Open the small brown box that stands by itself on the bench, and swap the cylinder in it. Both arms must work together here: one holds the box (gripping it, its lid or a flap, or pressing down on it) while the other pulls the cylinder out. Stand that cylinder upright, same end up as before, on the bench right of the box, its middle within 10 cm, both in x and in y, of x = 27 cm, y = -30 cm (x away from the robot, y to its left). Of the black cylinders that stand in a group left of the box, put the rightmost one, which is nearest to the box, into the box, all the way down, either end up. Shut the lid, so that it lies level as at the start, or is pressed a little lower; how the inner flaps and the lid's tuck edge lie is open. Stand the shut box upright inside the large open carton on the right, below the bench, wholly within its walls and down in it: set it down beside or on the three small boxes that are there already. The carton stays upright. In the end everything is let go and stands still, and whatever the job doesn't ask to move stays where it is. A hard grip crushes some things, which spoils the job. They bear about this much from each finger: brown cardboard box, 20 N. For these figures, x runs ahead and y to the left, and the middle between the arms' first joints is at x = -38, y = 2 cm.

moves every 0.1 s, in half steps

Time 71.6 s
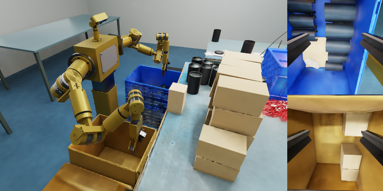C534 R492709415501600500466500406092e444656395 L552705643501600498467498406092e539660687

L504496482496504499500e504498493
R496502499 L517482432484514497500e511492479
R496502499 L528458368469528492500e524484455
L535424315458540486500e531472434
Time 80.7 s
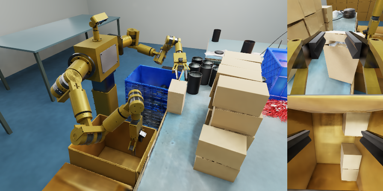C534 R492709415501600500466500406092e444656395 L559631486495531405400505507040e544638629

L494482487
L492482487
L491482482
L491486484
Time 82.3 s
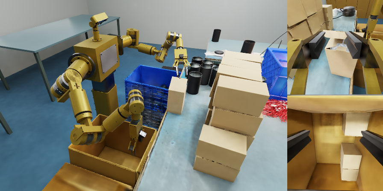C534 R492709415501600500466500406092e444656395 L561628491494535406400506508040e546634631

L503508505
L501510504503500499500
L501510503
L501508503
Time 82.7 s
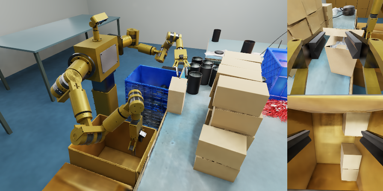C534 R492709415501600500466500406092e444656395 L561629492494535407401506508040e546635632

L501508503
L501506503502500501500
L501506503
L502504501
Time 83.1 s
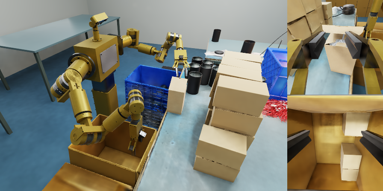C534 R492709415501600500466500406092e444656395 L561630493494536407401506509040e546635632

L502504501
L501504503
L501504503503500499500
L502506501
L500504500
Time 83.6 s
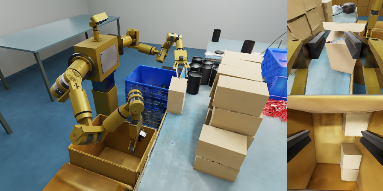C534 R492709415501600500466500406092e444656395 L561631493494537407401506509040e546635633

L501504503
L501504503
L501504503
L501506503
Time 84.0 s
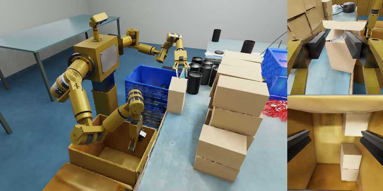C534 R492709415501600500466500406092e444656395 L561632493494537407401506509040e546636633

L502504501
hold
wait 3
L499508504502492501500
L497514508502486501500
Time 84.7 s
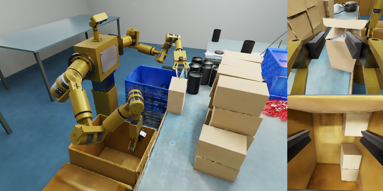C534 R492709415501600500466500406092e444656395 L561633494496538407400505506040e546637634

L491512495501494498500
L490506480
L490500480
L492500487496500501500
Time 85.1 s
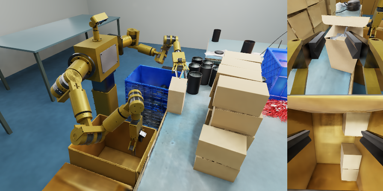C534 R492709415501600500466500406092e444656395 L561635492500537407400506502040e545639633

L497500490491498501500
L494500485490498503500
L491498478489500502500
L487498475489500502500
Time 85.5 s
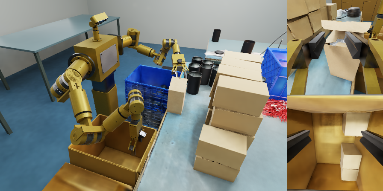C534 R492709415501600500466500406092e444656395 L560634488501530405400505501040e544643633

L487498477493500502500
L489494475
L489490475497500501500
L491488478
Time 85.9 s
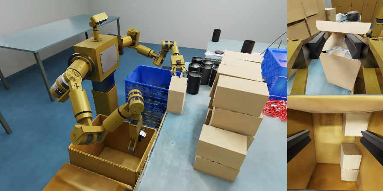C534 R492709415501600500466500406092e444656395 L558632483501527404400505500040e542644629

L490490480
L491484478
L489484475
L489484477
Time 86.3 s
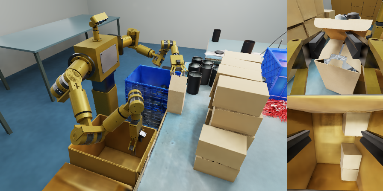C534 R492709415501600500466500406092e444656395 L556630479501527404400505500040e541641625

L489486477
L490488473
L490490473
L489492475
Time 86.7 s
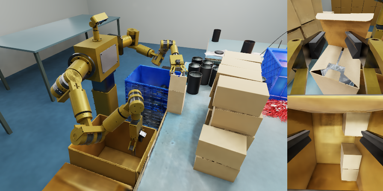C534 R492709415501600500466500406092e444656395 L555628474501527404400504500040e539638621

L490492480
L491496482
L491502482
L493504483
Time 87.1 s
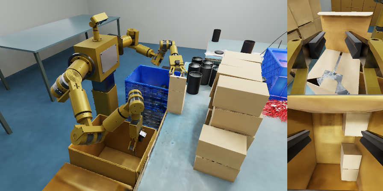C534 R492709415501600500466500406092e444656395 L553627470501527404400504500040e538637618

L492502485
L494502487
L494502487
L494502487
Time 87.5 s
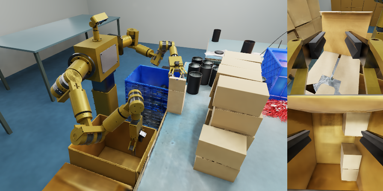C534 R492709415501600500466500406092e444656395 L552628467501527404400504500040e536636616

L495502490
L498502493
L497502495
L497504495
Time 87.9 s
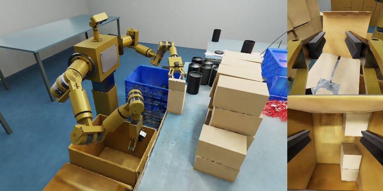C534 R492709415501600500466500406092e444656395 L552628466501527404400504500040e536636615

L497504495e503492503
L497504495e505492504
L503504497
L499504496
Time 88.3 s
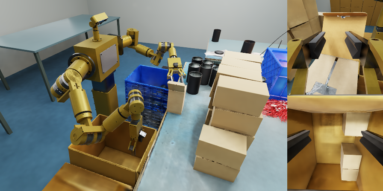C534 R492709415501600500466500406092e444656395 L550629464500527404400505501040e535635614

L497504495
L499504497
L499504497
L499504496
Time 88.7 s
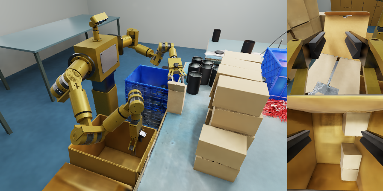C534 R492709415501600500466500406092e444656395 L551629464501527404400505500040e535635614

L499504496
L497502497e505492504
L499502497e504492506
L504504499
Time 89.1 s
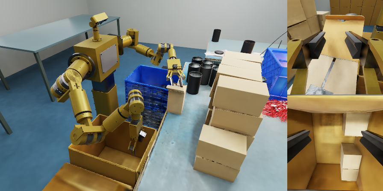C534 R492709415501600500466500406092e444656395 L549630462500527404400505501040e535634614

L501504496
L499504496
hold
hold
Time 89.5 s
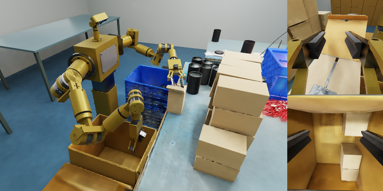C534 R492709415501600500466500406092e444656395 L550631462501527404400504500040e535634614

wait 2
L499500504501502498500e502498501
L495500509506504487500e502492501
L492500516511508474500e504480499
L487498525516512465500e506472502
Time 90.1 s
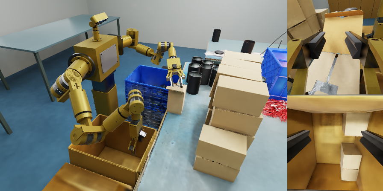C534 R492709415501600500466500406092e444656395 L548632465500533406402518506040e536631614

L489500539521516456500e508464503
L488498549524520449500e508458503
L493494559527522446500e508452503
L498492569528524442500e505448504
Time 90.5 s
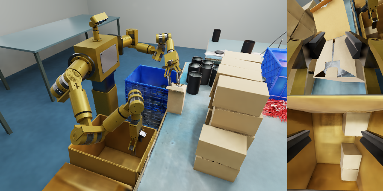C534 R492709415501600500466500406092e444656395 L546634476502551414419551528040e537622614

L502488575528526442500e504448506
L509488581530526443500e503448505
L510486584531526447500e500448506
L512484582529524453500e500452506
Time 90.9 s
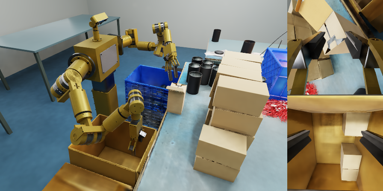C534 R492709415501600500466500406092e444656395 L548633494511568427454569557040e537612615

L514482577525520458500e500460506
L512482563522518467500e500466506
L511486550517514476500e499474504
L507488528509508486500e499486504
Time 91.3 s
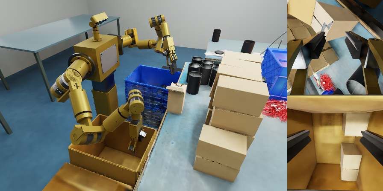C534 R492709415501600500466500406092e444656395 L551630507519574436478567571040e537606617

L501494509e499494502
hold
hold
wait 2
R504496501501498498500e502498501
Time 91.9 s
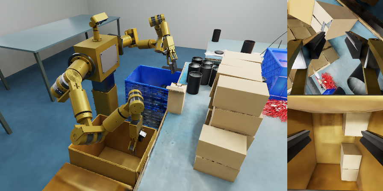C534 R492709415501600500466500406092e444656395 L551630508519575436479567572040e537605617

R513484506503492497500e506492500
R524466510508484494500e511482499
R536448512512476489500e516474497
R545432515514472484500e518468496
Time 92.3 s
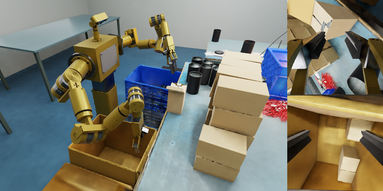C534 R497701417506600507482508402092e447652394 L551630508519575436479567572040e537605617

R551414519515466480500e520460496
R554400522517460476500e522454497
R553388524517458470500e520450496
R550378526515456467500e518448496
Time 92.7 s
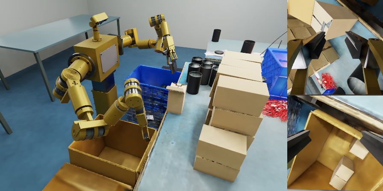C534 R508679423520595524517520404092e451643394 L551630508519575436479567572040e537605617

R545370524512454464500e518442496
R538364525512454460500e514444496
R530366525510456459500e512446496
R520372522507458460500e508448496
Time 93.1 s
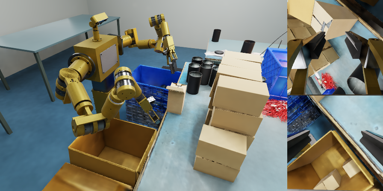C534 R515652428535585541555517418092e454632393 L551630508519575436479567572040e537605617

R513380519506462462500e506452496
R508392515506468464500e503458497
R502412511504476470500e503466499
R499436508501482477500e501474498
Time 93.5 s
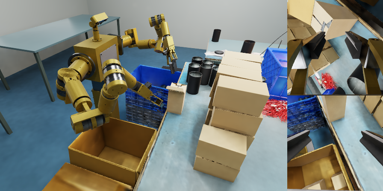C534 R516632432543574552575503434092e455624392 L551630508519575436479567572040e537605617

R499460504500490487500e500482500
R500484500e500492500
R500496500
hold
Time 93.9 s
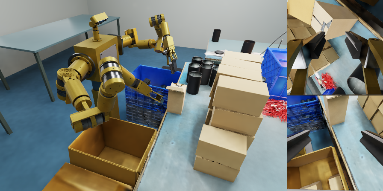C534 R516628432545572553577500436092e455622392 L551630508519575436479567572040e537605617

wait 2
R512504508503496499500e503506503
R543518529508488494500e511522512
R578540550515482492500e518544523
R607570564522482491500e521562532
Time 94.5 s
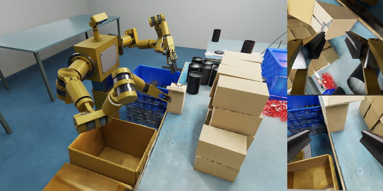C534 R526630437544566561582499442092e457626394 L551630508519575436479567572040e537605617

R622602569524484491500e521578539
R624634565520490492500e517582544
R612652557517496493500e511582544
R589660543512500496500e503574541
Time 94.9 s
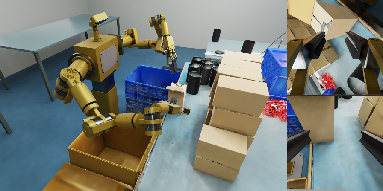C534 R555658450545551573586498449092e460643403 L551630508519575436479567572040e537605617

R559644531508502501500e499558534
R529594520e499536521
R509538510e499516508
R501508504
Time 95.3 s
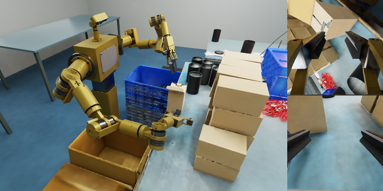C534 R561676453545550574585501448092e460650407 L551630508519575436479567572040e537605617

hold
hold
hold
R503500510500502500460
R507500522500502500460
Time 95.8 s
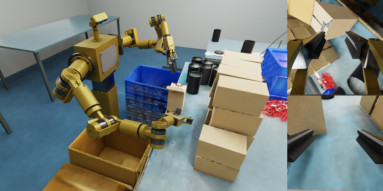C534 R562675454546549574585500447081e460650408 L551630508519575436479567572040e537605617

R507502528498500499460
R507500523500498500468
R509500522500498500485
R516498522500500500495
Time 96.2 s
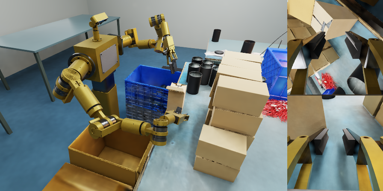C534 R563676459545550574585501448029e461651410 L551630508519575436479567572040e537605617

R517498525
R517498525
R516498527
R511498518
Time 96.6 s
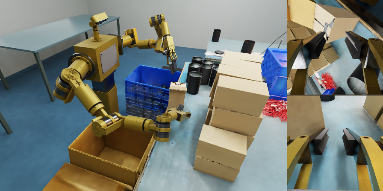C534 R567676464545550574585500448029e464650414 L551630508519575436479567572040e537605617

R508498520
R513498523
R514498528
R512498527
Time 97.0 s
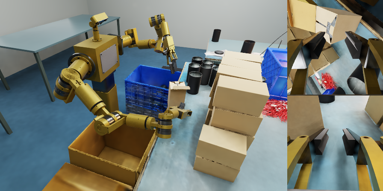C534 R570676469545550574585500448029e466650416 L551630508519575436479567572040e537605617

R507498522
R507498522
R507500523
R505500523
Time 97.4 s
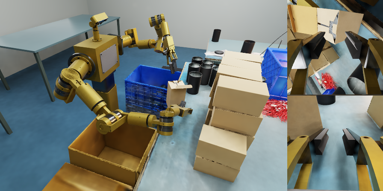C534 R572676473545550574585501448029e467650419 L551630508519575436479567572040e537605617

R506500521
R504498520
R502498518
R502500511
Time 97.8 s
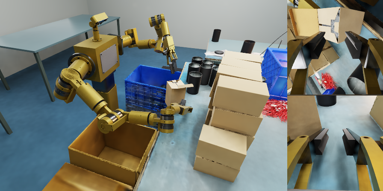C534 R572676476545550574585501448029e468650420 L551630508519575436479567572040e537605617

R495494496
R486488485
R486486480
R486486480
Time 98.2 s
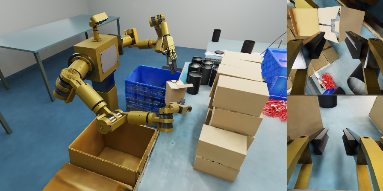C534 R571673475545550574585500448029e467650419 L551630508519575436479567572040e537605617

R486488480
R494494487
R499500496
hold
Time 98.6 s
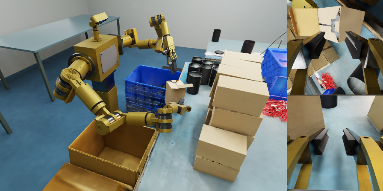C534 R569671473545550574585500448029e466650417 L551630508519575436479567572040e537605617

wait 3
R491486495e497500495
R470450483502500501500e493496483
R440412465504500501500e488486466
R410392448499498502500e484478454
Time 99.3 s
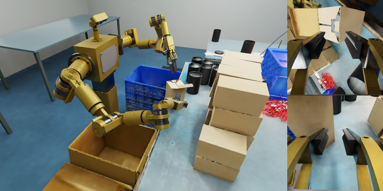C534 R558659469543549576586504449029e464649412 L551630508519575436479567572040e537605617

R387398434490500505500e481472449
R373416425485506508500e476470446
R372442423481510506500e472474446
R388470424477512507500e474474453
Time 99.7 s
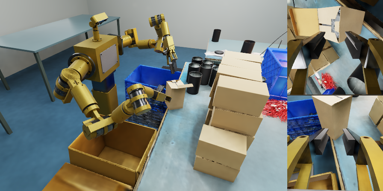C534 R531643454542560568583504445029e459643402 L551630508519575436479567572040e537605617

R412490434477512505500e481476464
R449496457486508504500e486486478
R482498483496504501500e494494492
R497498495
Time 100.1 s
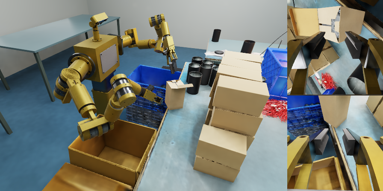C534 R522642447545566560580501440029e457641398 L551630508519575436479567572040e537605617

hold
hold
hold
L499512497500500500535
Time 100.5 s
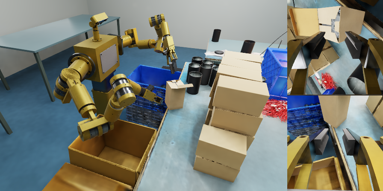C534 R522642447545566560580500440029e457641398 L551630508519575436480567572045e537606617

L497524495500502500535
L496528494500502500524
L496528494500502500506
L496530494
